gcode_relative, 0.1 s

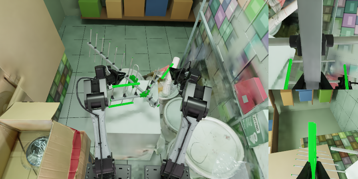R 586 -198 1047, 86 47 -20, -20 -6 -98, 8. L 586 102 976, 62 -72 -32, 25 -21 95, 13. Camera -85 24 1839, 54 0 -84, 3 -100 1

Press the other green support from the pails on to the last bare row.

T1 G91 G1 X1.2 Y8.6 Z-3.1 A2.4 B0.6 C0.4 S0.0
T2 G91 G1 X0.0 Y0.0 Z0.0 A0.0 B0.0 C0.0 S0.0
